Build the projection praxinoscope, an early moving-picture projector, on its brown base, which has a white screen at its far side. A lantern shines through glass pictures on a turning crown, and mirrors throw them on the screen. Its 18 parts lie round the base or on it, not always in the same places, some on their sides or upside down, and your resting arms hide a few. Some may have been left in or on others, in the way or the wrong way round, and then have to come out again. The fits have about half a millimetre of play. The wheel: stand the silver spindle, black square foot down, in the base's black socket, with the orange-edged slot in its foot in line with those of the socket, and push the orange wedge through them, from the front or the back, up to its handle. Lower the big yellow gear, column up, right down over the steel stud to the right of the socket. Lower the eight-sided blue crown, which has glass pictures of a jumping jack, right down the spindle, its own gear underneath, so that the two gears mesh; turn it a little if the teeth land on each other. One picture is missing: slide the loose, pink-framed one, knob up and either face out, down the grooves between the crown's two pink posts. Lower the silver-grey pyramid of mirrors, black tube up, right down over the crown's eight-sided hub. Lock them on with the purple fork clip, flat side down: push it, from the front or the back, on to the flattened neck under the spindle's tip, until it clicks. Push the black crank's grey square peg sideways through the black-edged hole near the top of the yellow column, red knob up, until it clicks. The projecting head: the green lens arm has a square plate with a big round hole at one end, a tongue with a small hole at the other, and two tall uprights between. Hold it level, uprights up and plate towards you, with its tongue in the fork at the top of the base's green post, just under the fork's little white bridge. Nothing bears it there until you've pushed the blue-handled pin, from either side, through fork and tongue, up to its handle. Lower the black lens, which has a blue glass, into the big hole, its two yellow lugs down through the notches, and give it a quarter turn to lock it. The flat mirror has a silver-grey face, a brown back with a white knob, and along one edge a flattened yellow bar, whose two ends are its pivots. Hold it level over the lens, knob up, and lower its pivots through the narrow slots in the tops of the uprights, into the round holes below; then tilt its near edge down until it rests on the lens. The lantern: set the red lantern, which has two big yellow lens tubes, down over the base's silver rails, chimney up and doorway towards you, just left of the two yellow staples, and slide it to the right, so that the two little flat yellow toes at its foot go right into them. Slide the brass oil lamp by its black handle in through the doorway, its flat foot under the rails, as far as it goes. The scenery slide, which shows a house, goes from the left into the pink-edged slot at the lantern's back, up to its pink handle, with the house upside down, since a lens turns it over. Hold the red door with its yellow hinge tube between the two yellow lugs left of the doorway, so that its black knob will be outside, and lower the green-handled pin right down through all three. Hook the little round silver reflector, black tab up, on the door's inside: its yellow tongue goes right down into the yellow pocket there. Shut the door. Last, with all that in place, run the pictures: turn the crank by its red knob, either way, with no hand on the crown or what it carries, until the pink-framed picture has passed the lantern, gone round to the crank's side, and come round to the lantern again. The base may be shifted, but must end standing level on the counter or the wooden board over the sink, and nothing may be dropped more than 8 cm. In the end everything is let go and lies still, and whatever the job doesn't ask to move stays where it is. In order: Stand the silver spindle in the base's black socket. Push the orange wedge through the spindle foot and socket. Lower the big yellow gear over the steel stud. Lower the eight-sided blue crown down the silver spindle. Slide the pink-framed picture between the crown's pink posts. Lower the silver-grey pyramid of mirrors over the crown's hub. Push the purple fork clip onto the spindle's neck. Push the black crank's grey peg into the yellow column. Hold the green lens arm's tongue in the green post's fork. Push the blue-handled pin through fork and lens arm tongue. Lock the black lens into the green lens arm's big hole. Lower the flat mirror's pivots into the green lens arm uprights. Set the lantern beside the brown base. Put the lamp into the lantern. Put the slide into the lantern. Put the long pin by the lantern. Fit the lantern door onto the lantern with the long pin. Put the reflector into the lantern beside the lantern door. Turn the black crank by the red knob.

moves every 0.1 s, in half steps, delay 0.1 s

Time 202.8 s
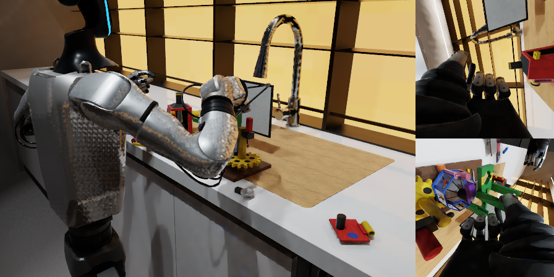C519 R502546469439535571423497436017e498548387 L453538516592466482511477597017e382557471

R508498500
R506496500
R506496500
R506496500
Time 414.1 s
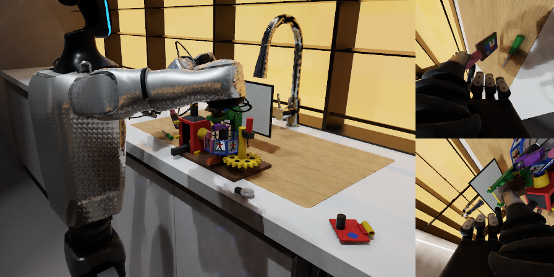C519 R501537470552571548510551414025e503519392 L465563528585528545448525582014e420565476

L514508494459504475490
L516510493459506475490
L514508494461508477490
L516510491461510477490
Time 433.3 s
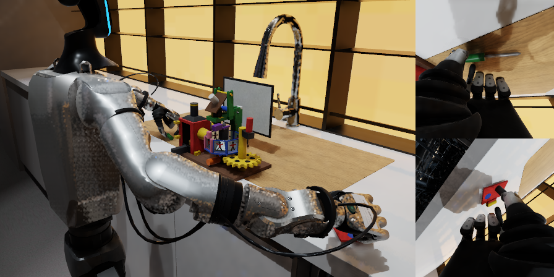C519 R557579385517562577402517508026e483547359 L466585522509596474591502542024e408542491

L498512498
L498508498
L498506498
L498504498500500500474
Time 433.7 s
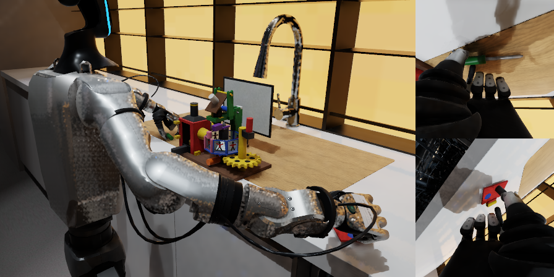C519 R557579385517562577402517508026e483547359 L466586522509596474591502542024e408542491

L498502498500500500474
L498502498500500502492
L498502498500500502492
L498502500500500502492
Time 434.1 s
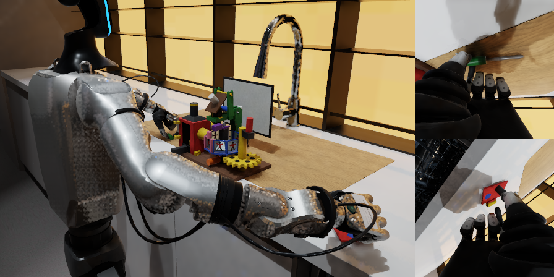C519 R557579385517562577402517508026e483547359 L466586522509596475591502542012e408542491

hold
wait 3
R500510512
R503518520
R503516520
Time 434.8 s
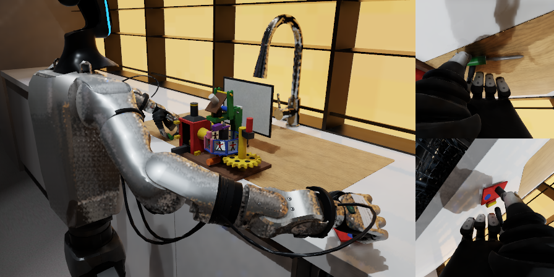C519 R557580386517562577402517508026e483547359 L466586522509596475591502542012e408542491

R503518518
R503518516
R503516516
R502516512
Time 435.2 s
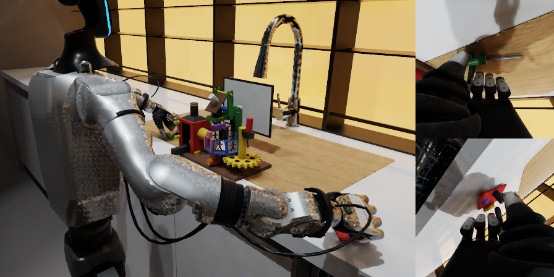C519 R558582390517561577402517507026e484549361 L466586522509596475591503542012e408542491

R502516510
R502514510
R502512510
R502512510
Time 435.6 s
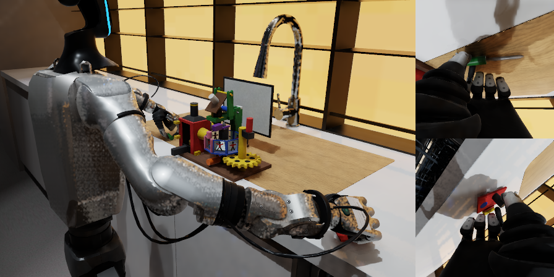C519 R558583391517562577402517507026e484550362 L466586522509596475591503542012e408542491

R502510510
R502510508
R502508506
R500506504
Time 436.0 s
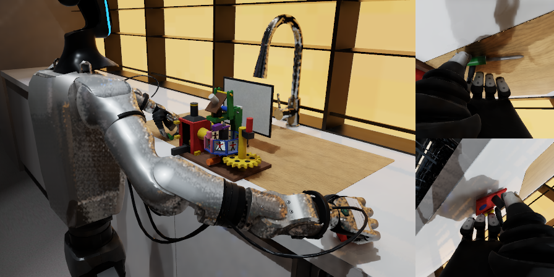C519 R558584392517562577402517508026e484550363 L466586522509596475591503542012e408542491

R500504502500498500473
R500504504500498498473
R500504502500500500489
R498504504500500500489
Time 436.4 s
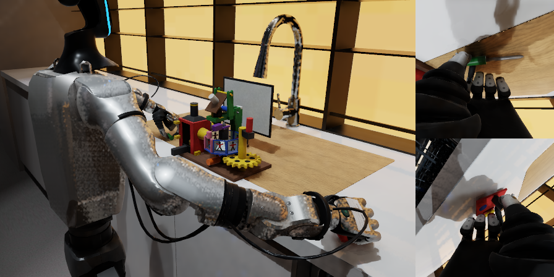C519 R558585392517561577402518508014e485550363 L466586522509596475591503542012e408542491

R498504502500500500489
hold
hold
hold
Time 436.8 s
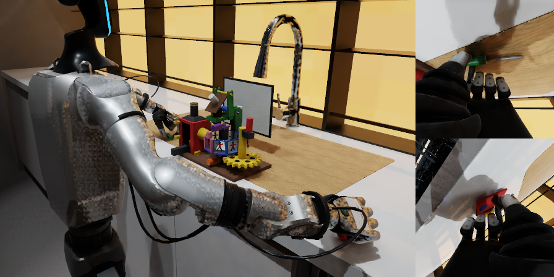C519 R558585393517561577402518507014e485550363 L466586522509596475591503542012e408542491

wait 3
R500494500 L500492500
R500484500 L500484500
R500470500 L500472500
R502458500 L502458502
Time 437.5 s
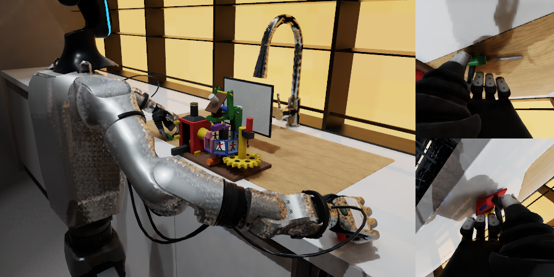C519 R558585393516563576402517507014e484550363 L465586522507596474591505541012e407542491

R506460504 L506462504
R508468506506500496490 L508474504500500494492
R508480504504500496490 L506484504
R508480502504500496490 L506484506502498494492
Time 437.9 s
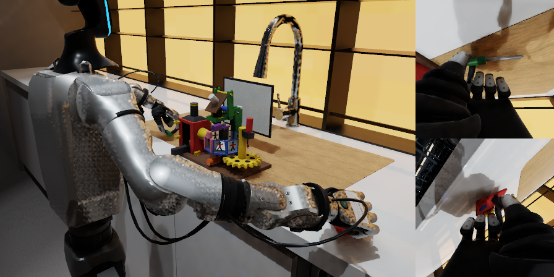C519 R557582393515563576401516507014e484549361 L465583522506596474591506542012e406540491

R508480502504500494490 L506486502
R508480502504500494490 L506486502
R508484502 L504490504
R506490502 L502494504
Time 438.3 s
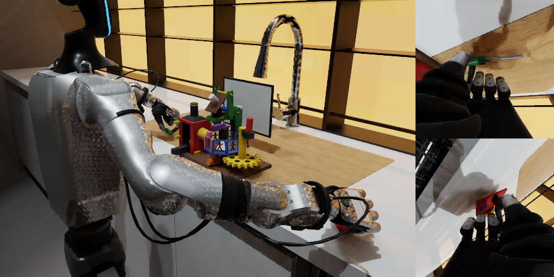C519 R558581393516562577402517507014e484548361 L465582522508596474591504541012e406540491

R502494500 L500496502
hold
hold
hold
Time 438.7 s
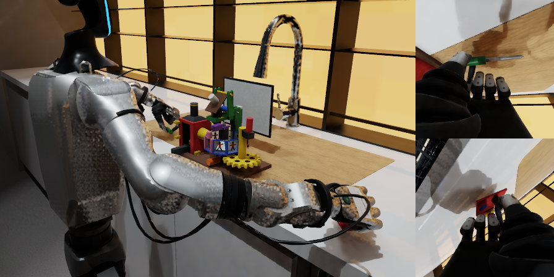C519 R558579393517561577402518507014e484548361 L465581522509596475591503542012e406540491

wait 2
R481494517498492494490 L510478492490500494492
R461484533498486488490 L521456483482498489492
R446476550497480482490 L525444477475496485492
R442470558499476480490 L527442475473496483492
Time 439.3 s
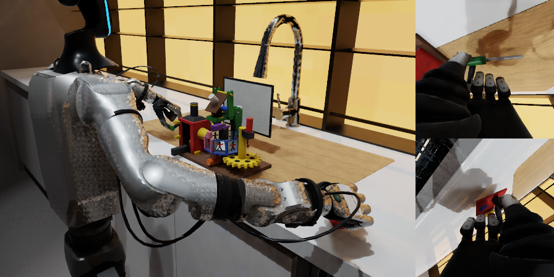C519 R552578396515562577403523501014e480547358 L468576520514593467590502543012e406539491

R440470558497476478490 L527442475473496483492
R440472556495476478490 L527446475475498483492
R438474554495476478490 L523450475475498483492
R438474554495476480490 L521450475475498483492
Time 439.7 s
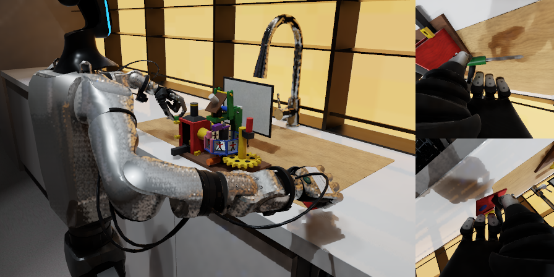C519 R543575405511562578406532488014e476546354 L471568517523586455589500545012e406538491

R457482537498484486490 L515464481482498489492
R457482535498484486490 L513466482484498489492
R449484538495482484490 L513464482482498487492
R438482546493476484490 L515458477477498485492
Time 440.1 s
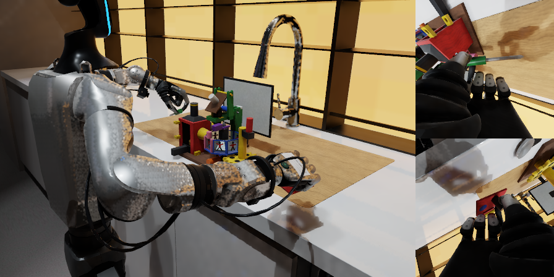C519 R534571412508562578411539477014e473545352 L474561514530578446588498547012e406538491

R457484533496482486490 L511472482482500489492
R455486534494484488490 L509472482482498489492
R447486538492482486490 L507470482480498487492
R436482546489476484490 L509464476477498485492
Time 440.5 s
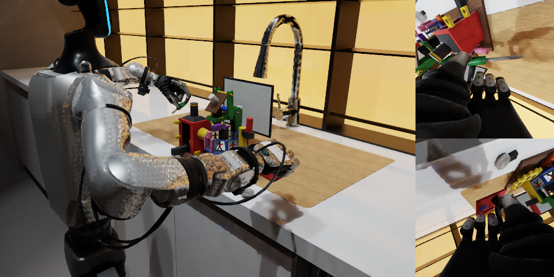C519 R525568419503564577417545466014e472543351 L476556511537569438587497549012e405538491

R455490532494484490490 L507472484484500489492
R455492532492484490490 L505472484484498489492
R447492538490480488490 L505468482480498487492
R440488546488476486490 L505466478475498483492
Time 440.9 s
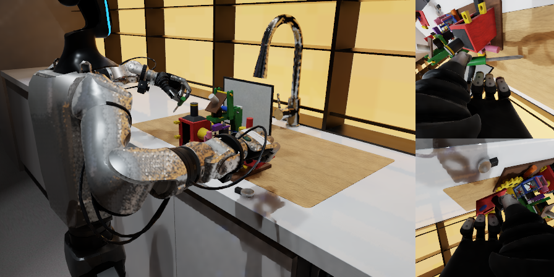C519 R515565427498568573427549453014e473541351 L477551508543557430586497551012e403538491

R438486548487476484490 L505462478473498481492
R436488548485476482490 L501462478473496481492
R445492542487478484490 L501464480475496483492
R445494542485478482490 L499466478473498481492e484514493
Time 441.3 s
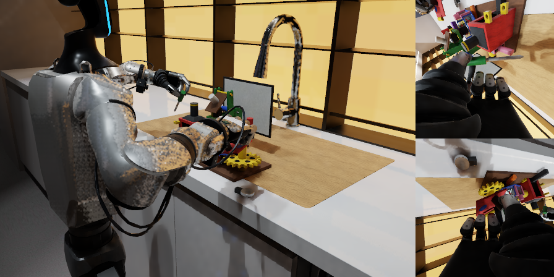C519 R505561436494573568441552439014e478540353 L477546504550540423584497554012e400539490

R444496546483476481490 L497466478471498479492e484516493
R453498536485482484490 L497468484477498481492
R453504536483482483490 L495468482477496479492
R449506542481480479490 L491470480471496477492
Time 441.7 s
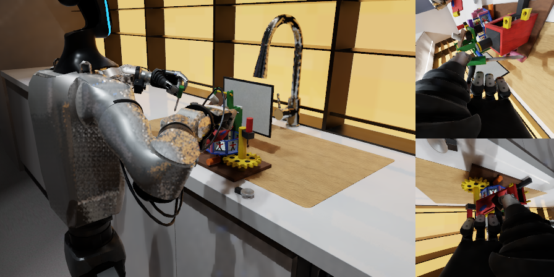C519 R498559443494579562454553428014e484541358 L476542502555524420583498556012e398540489

R444504552481476471490 L489474476465496475492
R444514548479478473490 L489472476465496471492
R450518546477478469490e531544585 L489482478465496471492
R456520546477480467490e523540587 L491488478465496471492
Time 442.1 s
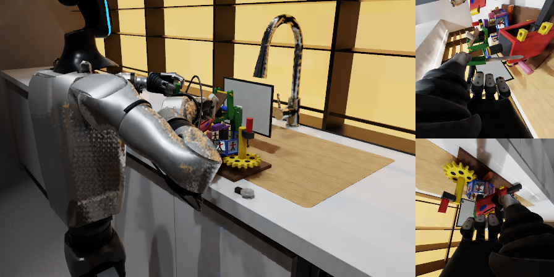C519 R488558452499585552475550417014e493545371 L474541499560499420580500560012e394543486

R466520545479482463490 L493496480471498473492
R469522543479482461490 L495502482475498477492
R471526543481482461490 L498500488487498484492
R471526543481482461490 L498496492496500492492
